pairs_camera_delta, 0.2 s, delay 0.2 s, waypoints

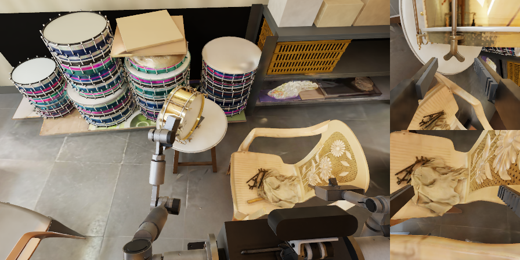R 604 267 1068, -3 3 100, 100 -3 3, 92. L -85 3 1191, 28 -6 96, 35 -92 -16, 43. Camera 1328, 1 -58 -81

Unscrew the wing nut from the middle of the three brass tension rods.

R: position x=+1 y=-2 z=+0 rotation rx=+0.1 ry=+0.0 rz=+0.0 | L: position x=+2 y=+1 z=+7 rotation rx=+0.3 ry=-0.3 rz=+0.2
